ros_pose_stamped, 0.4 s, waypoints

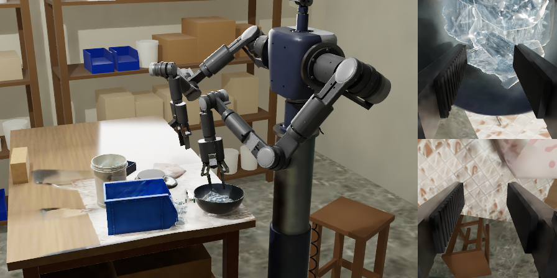R 403 -229 154, -15 -1 -99, 18 -98 -2, 38. L 363 60 80, -13 6 -99, 94 -32 -14, 41. Camera 973 1687 908, -31 -89 -34, -94 33 0
right_pose: {position: {x: 0.4034, y: -0.2293, z: 0.1539}, orientation: {x: -0.993, y: -0.093, z: 0.073, w: 0.002}}
right_gripper: {position: 0.0379}
left_pose: {position: {x: 0.3630, y: 0.0604, z: 0.0800}, orientation: {x: -0.811, y: -0.580, z: 0.034, w: 0.064}}
left_gripper: {position: 0.0407}

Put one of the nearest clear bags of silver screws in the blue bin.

right_pose: {position: {x: 0.4034, y: -0.2292, z: 0.1539}, orientation: {x: -0.993, y: -0.093, z: 0.073, w: 0.001}}
right_gripper: {position: 0.0395}
left_pose: {position: {x: 0.3631, y: 0.0595, z: 0.0971}, orientation: {x: -0.811, y: -0.581, z: 0.034, w: 0.063}}
left_gripper: {position: 0.0505}
